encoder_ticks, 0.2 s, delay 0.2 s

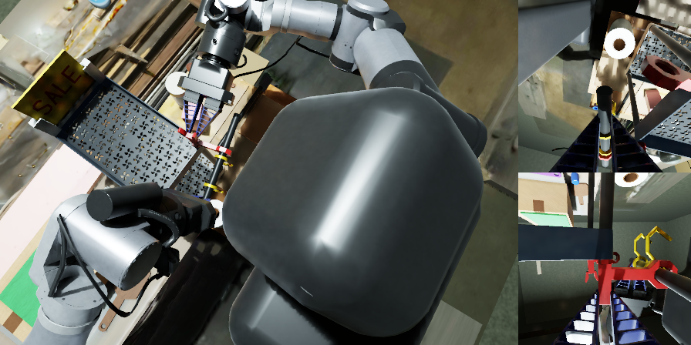R joints -38 -53 23 -85 -133 81 8, 336 -74 329, -18 94 -30, -98 -18 3, 16. L joints -71 55 -41 -129 98 89 -103, 242 33 315, -10 -30 -95, 96 21 -17, 14. Camera 113 25 950, 10 -16 -98, -86 -51 0
1614,1451,2307,1079,536,2965,2138,16,1244,2676,1587,581,3163,3060,876,14

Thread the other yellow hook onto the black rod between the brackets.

1652,1433,2293,1029,537,2917,2153,0,1257,2679,1592,618,3176,3063,965,0
